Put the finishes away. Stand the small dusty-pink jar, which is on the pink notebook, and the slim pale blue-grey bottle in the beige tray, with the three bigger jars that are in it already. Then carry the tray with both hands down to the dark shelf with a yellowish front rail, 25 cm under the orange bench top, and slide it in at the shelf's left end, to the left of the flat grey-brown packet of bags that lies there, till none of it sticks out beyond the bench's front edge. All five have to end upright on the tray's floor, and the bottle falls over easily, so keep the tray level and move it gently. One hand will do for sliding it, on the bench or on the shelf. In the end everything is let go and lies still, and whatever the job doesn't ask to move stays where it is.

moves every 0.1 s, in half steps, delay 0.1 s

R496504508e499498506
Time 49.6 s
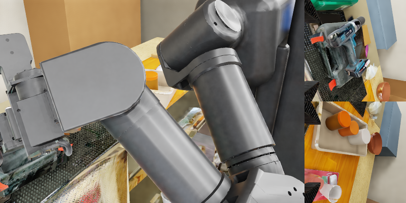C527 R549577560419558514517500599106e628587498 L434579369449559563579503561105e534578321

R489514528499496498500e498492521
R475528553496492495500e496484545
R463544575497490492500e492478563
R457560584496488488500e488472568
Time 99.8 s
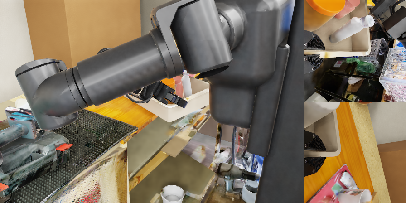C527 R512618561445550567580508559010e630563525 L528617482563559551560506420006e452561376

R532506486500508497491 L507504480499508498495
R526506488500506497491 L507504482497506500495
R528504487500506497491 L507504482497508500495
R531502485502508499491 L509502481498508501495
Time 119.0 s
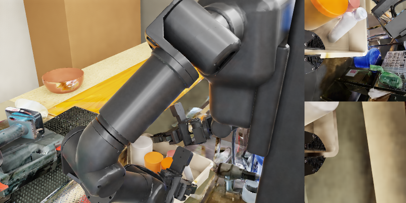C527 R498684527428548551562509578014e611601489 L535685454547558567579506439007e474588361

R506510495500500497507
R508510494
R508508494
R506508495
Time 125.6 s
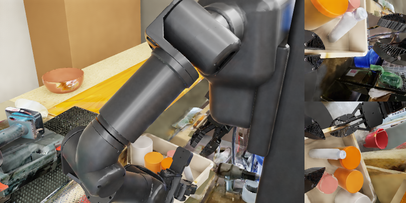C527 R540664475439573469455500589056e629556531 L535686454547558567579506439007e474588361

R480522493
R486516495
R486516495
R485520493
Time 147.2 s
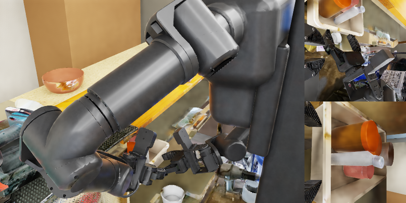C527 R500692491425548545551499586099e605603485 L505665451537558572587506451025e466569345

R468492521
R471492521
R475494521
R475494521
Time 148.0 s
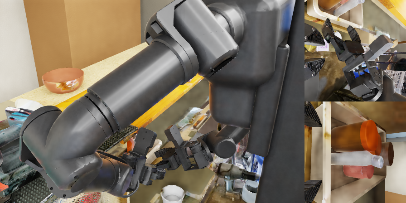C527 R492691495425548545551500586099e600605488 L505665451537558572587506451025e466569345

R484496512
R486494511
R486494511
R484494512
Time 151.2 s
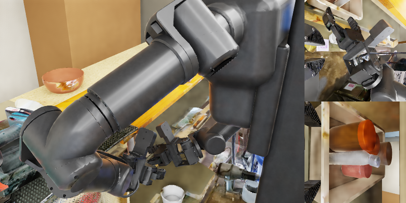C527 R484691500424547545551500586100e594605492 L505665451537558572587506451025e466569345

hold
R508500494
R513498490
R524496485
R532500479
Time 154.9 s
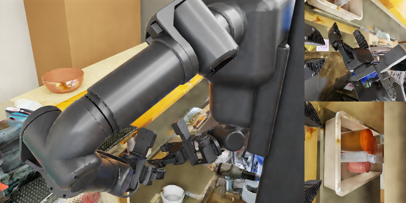C527 R498682492424547546551500586099e607601494 L505665451537558572587506451025e466569345

hold
hold
hold
hold
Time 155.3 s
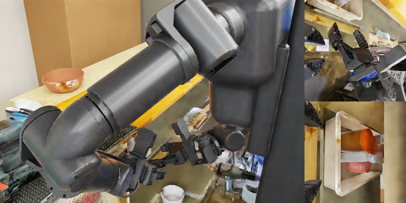C527 R498682492424547546551500586099e607601494 L505665451537558572587506451025e466569345

done
